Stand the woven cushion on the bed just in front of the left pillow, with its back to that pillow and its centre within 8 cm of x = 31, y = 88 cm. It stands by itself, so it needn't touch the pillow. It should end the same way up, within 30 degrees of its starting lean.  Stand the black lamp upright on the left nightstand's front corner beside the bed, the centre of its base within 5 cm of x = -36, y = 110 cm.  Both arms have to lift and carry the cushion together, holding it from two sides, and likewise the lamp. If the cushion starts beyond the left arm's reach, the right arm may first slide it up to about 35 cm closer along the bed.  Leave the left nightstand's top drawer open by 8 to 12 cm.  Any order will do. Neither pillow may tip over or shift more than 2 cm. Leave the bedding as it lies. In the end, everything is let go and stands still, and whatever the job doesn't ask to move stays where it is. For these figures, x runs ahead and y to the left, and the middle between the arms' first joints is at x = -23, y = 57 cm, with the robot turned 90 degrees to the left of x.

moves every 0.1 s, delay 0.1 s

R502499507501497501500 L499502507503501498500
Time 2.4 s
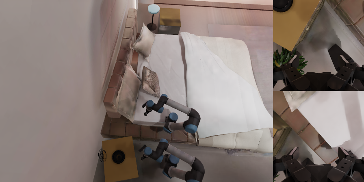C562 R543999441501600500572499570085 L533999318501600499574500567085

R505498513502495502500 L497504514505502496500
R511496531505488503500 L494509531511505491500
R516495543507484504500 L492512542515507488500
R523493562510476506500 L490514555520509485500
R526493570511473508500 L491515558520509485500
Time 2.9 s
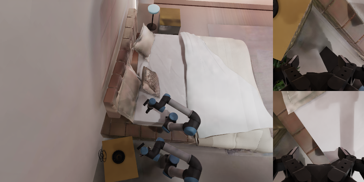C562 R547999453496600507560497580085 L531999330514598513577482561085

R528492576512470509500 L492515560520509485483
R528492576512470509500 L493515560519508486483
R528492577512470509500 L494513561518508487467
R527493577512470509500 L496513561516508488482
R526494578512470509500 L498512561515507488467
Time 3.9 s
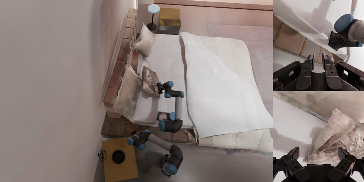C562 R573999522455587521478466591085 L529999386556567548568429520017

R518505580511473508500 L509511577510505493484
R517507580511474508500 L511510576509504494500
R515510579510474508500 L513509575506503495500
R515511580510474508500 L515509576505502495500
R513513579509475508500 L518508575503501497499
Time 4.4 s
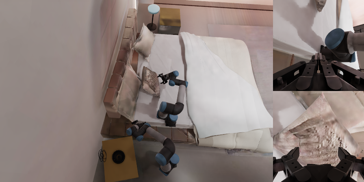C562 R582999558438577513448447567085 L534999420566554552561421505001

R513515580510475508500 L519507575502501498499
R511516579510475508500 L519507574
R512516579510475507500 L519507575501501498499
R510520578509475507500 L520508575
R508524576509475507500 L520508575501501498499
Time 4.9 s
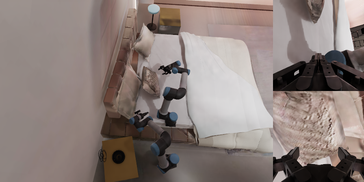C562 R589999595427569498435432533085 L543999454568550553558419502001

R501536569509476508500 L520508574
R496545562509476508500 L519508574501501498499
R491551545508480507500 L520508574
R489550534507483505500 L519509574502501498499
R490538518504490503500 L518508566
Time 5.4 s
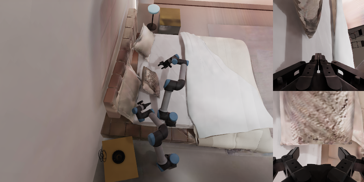C562 R590999624424562480437422497085 L554999491570547554557418499001

R492527512502493502500 L515507558
R496513503500497501500 L512506541
R498507501 L508505528
R499503499 L504504512
R499502499 L502503505
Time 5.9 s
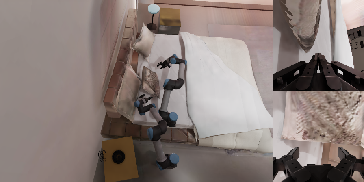C562 R588999627425561477439422491085 L559999508570546554556417498001

R499502499 L501503500
R499502499 L501503500
R499502499 L501503500
L501503500
L501503500
L501502499
hold
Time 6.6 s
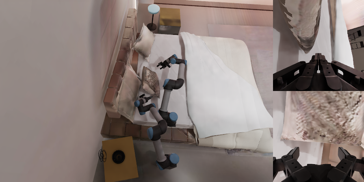C562 R588999627425561477439421492085 L559999509570547554556417498001

hold
hold
hold
R494504498 L500502504
R489508496499499500500 L500505508501500501499
R478515493498499500500 L501511517
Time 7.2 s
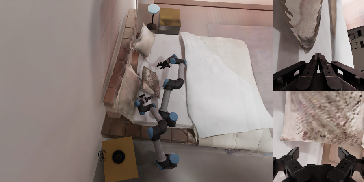C562 R587999627425561476439421492085 L559999510570547554556417499001

R471517491498498500500 L501515522502499502499
R465521489 L502518528501498503499
R466519490499498500500 L502518528501498504499
R466519490499498500500 L502518528501499503499
R466518491499497499500 L501517526502499503499
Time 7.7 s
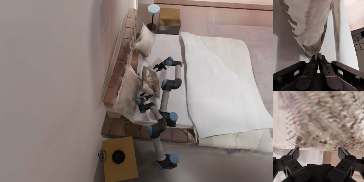C562 R573999623425560472439421492085 L561999520567548556559419498001

R473515491 L500512520
R481511492 L500507515
R492504491 L500503510
R496499492 L500501509
R499495495 L500500505
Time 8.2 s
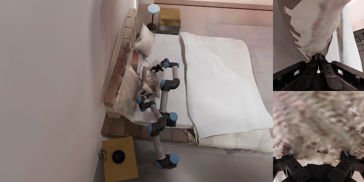C562 R564999618427561469438422492085 L561999527566549557561421497001

R500495499 L500500503
R500495500
R500495501
R500495501
R500496501
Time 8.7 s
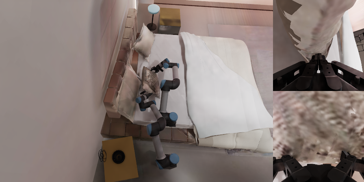C562 R564999618427561470438422492085 L561999528566549557561421498001

R500497500
R500498500
L500500502
L500500504
L500500503
hold
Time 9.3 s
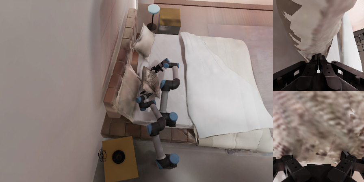C562 R564999618426561470439422492085 L561999529566549557561421498001

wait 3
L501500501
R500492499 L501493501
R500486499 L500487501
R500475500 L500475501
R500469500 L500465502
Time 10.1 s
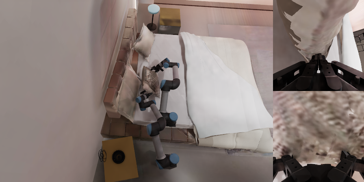C562 R564999618426561470439422492085 L561999529566549557561421498001

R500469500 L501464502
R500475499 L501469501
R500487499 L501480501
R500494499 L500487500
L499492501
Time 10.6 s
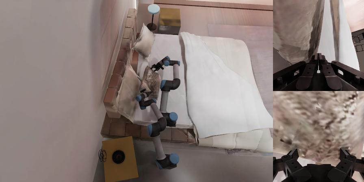C562 R564999618426561470439421492085 L561999529566549557561421498001

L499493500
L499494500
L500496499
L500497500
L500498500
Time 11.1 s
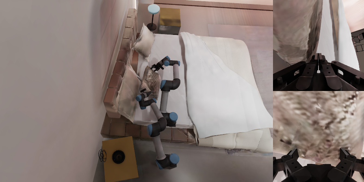C562 R564999618427561470438422492085 L561999529566549557561421498001

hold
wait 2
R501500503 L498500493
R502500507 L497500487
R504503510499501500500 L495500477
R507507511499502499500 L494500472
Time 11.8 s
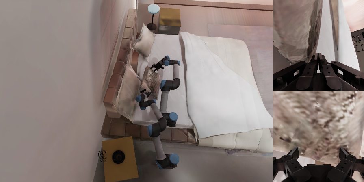C562 R564999619427561470438422491085 L561999527566549557561421498001

R512515506499505498500 L493505476501501504499
R515519502499507497500 L492511485503502507499
R519523498499510496500 L491519495505504513499
R520523498499510495500 L490525499506505516499
R520523497500510495500 L489528501507506518499
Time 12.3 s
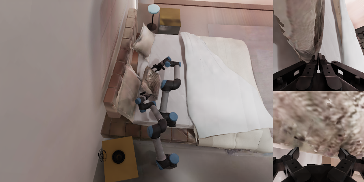C562 R570999620427564476435424498085 L557999519562553557569428492001

R518521497500509496500 L490530501507506517499
R514515498500507497500 L492526501505505514499
R511511499499505498500 L495523501503504511499
R506506500499503499500 L498514500501502505499
R503504499 L500510499
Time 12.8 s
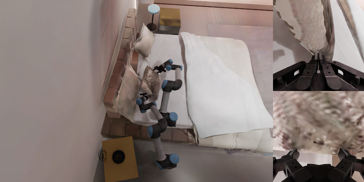C562 R576999619428568484431428506085 L553999520553561558583447479001

R501502500 L501507499
L500507500
L500507500
L500505500
hold
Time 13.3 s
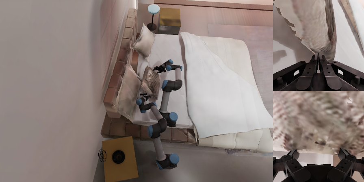C562 R576999619428568484431428506085 L553999520554561558582447480001

hold
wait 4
R499501496 L501500506
R497502492 L501502512
R497501489 L501502516
R497499490501500499500 L502502517
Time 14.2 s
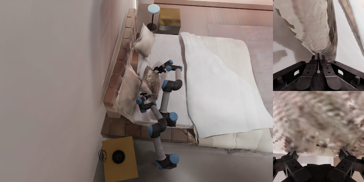C562 R576999618428568484431428507085 L553999523554561558582447480001

R497497491 L502500514
R497497493 L502499511
R498497496 L501499505
R499497498 L501499503
R499497499 L501499502
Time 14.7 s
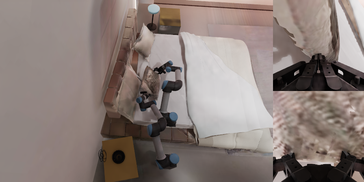C562 R575999615428568485430428507085 L554999527554561558582447480001

R499497499 L501499502
R499498499
hold
L501499502
L501499504
L501499503
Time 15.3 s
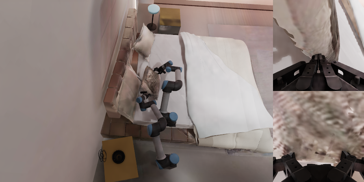C562 R575999614428568485430428506085 L554999528554561558582447480001

L501499502
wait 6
L501499501
L501499502
R500496499 L501495502
R500492499 L501491502
R499489499 L502488501
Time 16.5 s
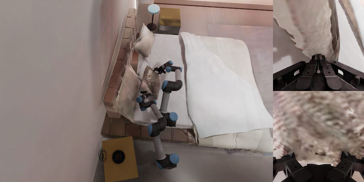C562 R575999615429568485430429506085 L554999528554561558582447480001

R499488499 L502484501
R499492499 L502486501
R499496499 L501489501
L501491502
L501491502
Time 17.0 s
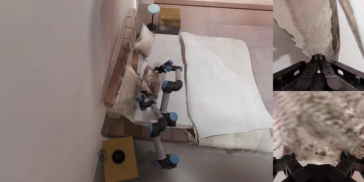C562 R575999615429568485430429506085 L554999528554562557582446481001

L501492502
L502493501
L501492501
L501492501
R499494495 L501486498
R498488491 L501481495
R497481482 L499474485
R496479475 L498471478
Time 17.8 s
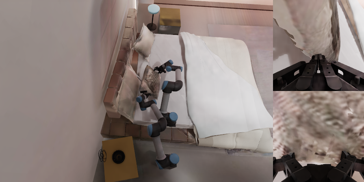C562 R575999613429569486430429506085 L554999527554562558582446481001

R494483461 L496474464
R493488452 L495480456
R492495445 L493488448
R491498444 L493490446
R491501442 L493493445
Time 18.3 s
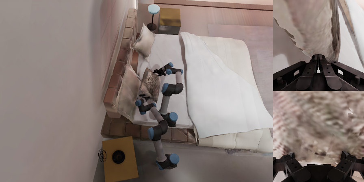C562 R572999595429569486430429506085 L550999509554562557582446481001

R491500442499501500500 L493492446
R491500442 L492493446
R491500443 L492492446
R491501447 L493494449502502501499
R492502450 L494495453
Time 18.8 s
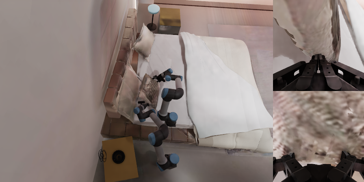C562 R567999570429569486430429506085 L545999484554562557582446481001

R494511464 L496504467
R495519475 L498511479
R497527490 L500519493
R498529494 L501522497
R498525497 L501518501
